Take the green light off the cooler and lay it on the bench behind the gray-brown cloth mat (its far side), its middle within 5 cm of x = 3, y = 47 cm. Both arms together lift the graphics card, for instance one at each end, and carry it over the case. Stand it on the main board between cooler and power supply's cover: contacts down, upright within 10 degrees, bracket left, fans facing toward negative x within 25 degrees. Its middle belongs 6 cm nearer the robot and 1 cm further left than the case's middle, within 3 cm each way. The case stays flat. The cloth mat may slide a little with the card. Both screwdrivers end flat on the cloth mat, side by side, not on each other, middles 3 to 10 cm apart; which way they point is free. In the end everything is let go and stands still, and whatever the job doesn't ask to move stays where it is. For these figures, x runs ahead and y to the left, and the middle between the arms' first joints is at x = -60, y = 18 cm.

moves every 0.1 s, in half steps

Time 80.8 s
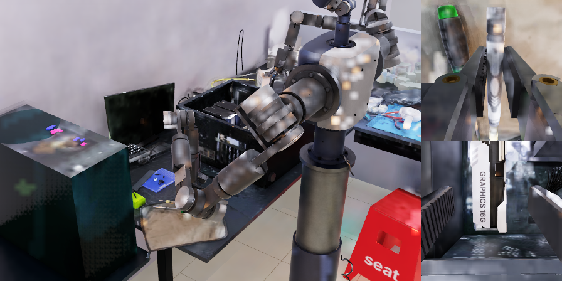C528 R572734797476593471422499563061e672661817 L486778653501600495470496405013e486723583

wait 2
L490520497503496500490e511512485
L471556487507492502490e533530456
L468562476507492502490e538532450
L489534481e520518470
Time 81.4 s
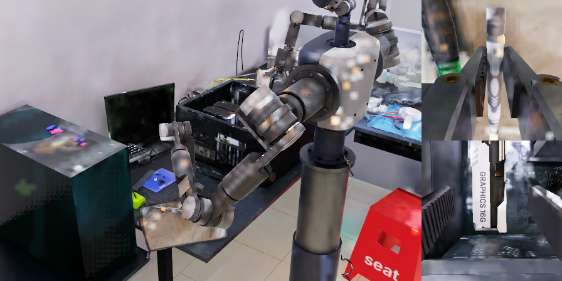C528 R572734797476593471422499563061e672661817 L482787651499600500473500404013e491727577

L501510492
hold
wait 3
L500512500e503502498
L498536501e510506493
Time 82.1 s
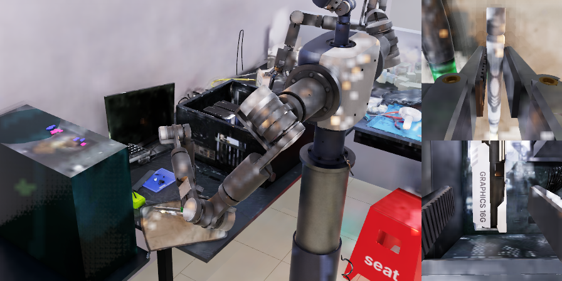C528 R572734797476593471422499563061e672661817 L482789651500600501474501403013e492728575

L502542499e511508492
L504522495e506504495
L502504496
hold
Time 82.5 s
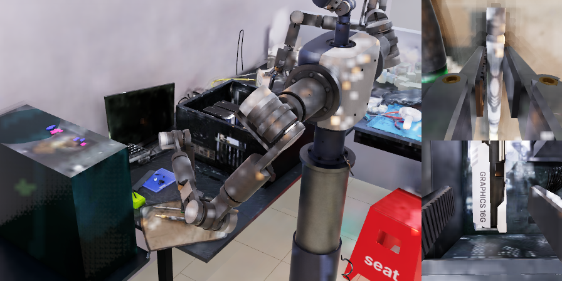C528 R572734797476593471422499563061e672661817 L482793651500600500474500403013e493729574

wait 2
L500500500500500500518
L500500500500500500518
L500498500500500500515
L500498500500500500505e479486495
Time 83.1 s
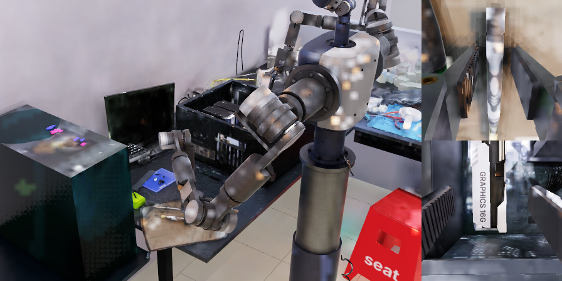C528 R572734797476593471422499563061e672661817 L482794651500600500474500403028e492728575

L500464500e466476500
L493428498
L496404505
L498390507
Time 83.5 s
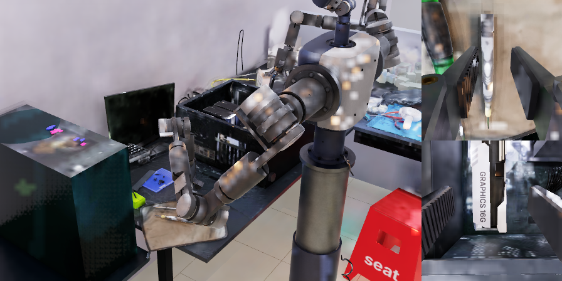C528 R572734797476593471422499563061e672661817 L482779648500600498474498403028e487724576

L497414510
L499442508
L501472504
L501492504
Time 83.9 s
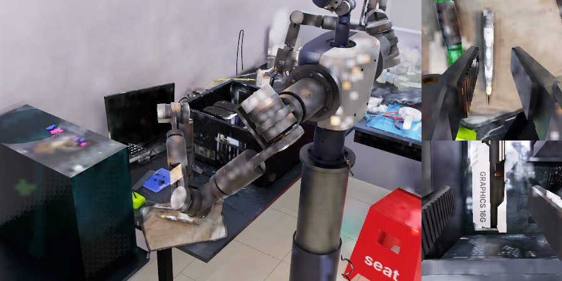C528 R572734797476593471422499563061e672661817 L481769649499600499474499403028e483721580

hold
hold
hold
hold
hold
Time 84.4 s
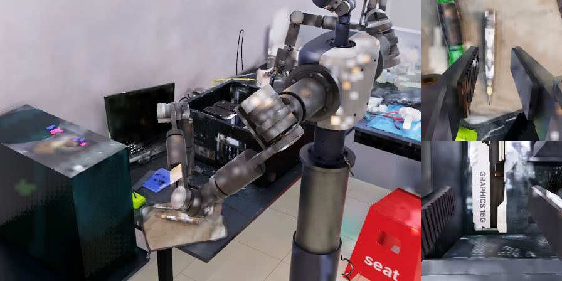C528 R572734797476593471422499563061e672661817 L481768649500600499474499403028e483721580

hold
hold
hold
hold
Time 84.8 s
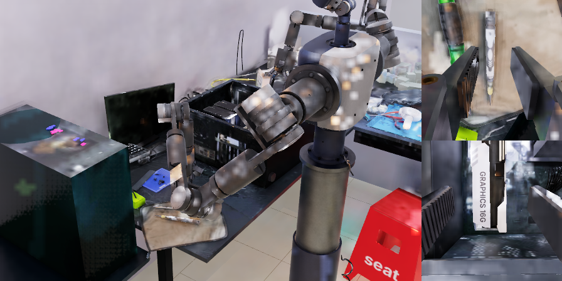C528 R572734797476593471422499563061e672661817 L482768649500600499474499403028e483721580

hold
hold
hold
hold
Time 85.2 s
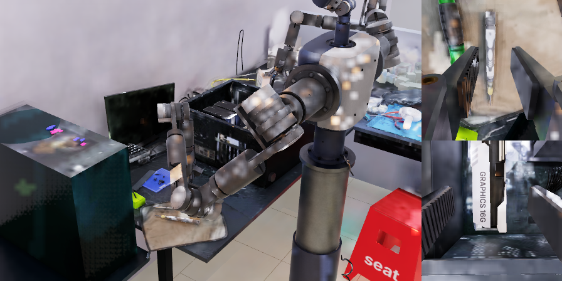C528 R572734797476593471422499563061e672661817 L482768649500600499474499403028e483721580

hold
hold
hold
hold
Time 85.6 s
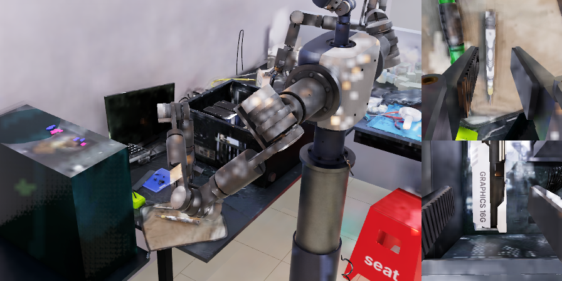C528 R572734797476593471422499563061e672661817 L482768650500600499474499403028e483721580

done
